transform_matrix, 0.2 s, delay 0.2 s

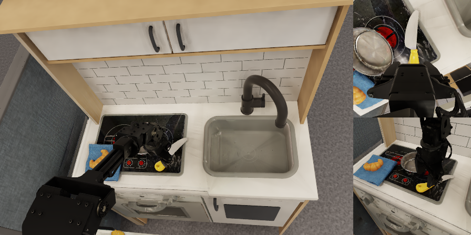R 269 -23 118, 5 5 -100, -53 -85 -7, 45. Camera 1 -237 808, 48 23 -85, 13 -97 -19
matrix: 0.849 -0.526 0.045 0.269 -0.528 -0.848 0.053 -0.023 0.010 -0.069 -0.998 0.118; gripper: 0.045

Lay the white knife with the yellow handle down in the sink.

matrix: 0.838 -0.544 0.051 0.269 -0.546 -0.835 0.071 -0.029 0.004 -0.087 -0.996 0.114; gripper: 0.044
